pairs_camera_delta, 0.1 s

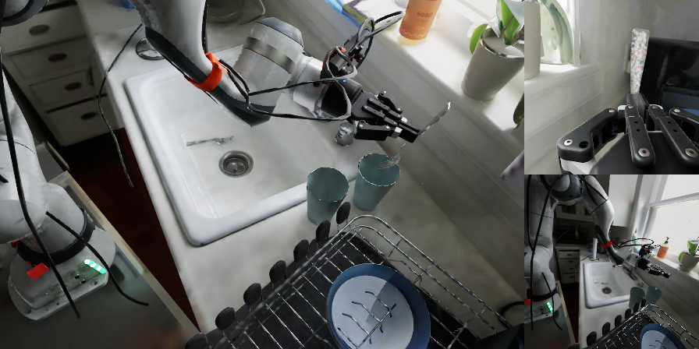R 263 -73 634, 83 50 -25, -55 64 -54, 10. Camera 932, 0 -58 -82

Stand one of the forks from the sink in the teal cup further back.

position x=+5 y=+24 z=+53 rotation rx=+0.8 ry=-2.2 rz=-0.9 grip=-10
